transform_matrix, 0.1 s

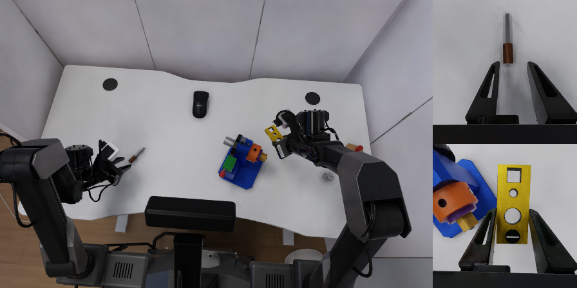R 400 -214 133, 45 32 -84, 58 -82 0, 36. L 306 288 43, 57 -41 -71, -58 -81 0, 30. Camera 40 -35 947, 37 2 -93, 9 -100 1
right matrix: 0.682 0.577 0.449 0.400 0.482 -0.816 0.318 -0.214 0.550 0.000 -0.835 0.133; gripper: 0.036
left matrix: 0.576 -0.582 0.573 0.306 -0.414 -0.813 -0.410 0.288 0.705 -0.001 -0.710 0.043; gripper: 0.030

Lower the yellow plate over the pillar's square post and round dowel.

right matrix: 0.579 0.710 0.402 0.392 0.588 -0.704 0.397 -0.192 0.565 0.007 -0.825 0.163; gripper: 0.024
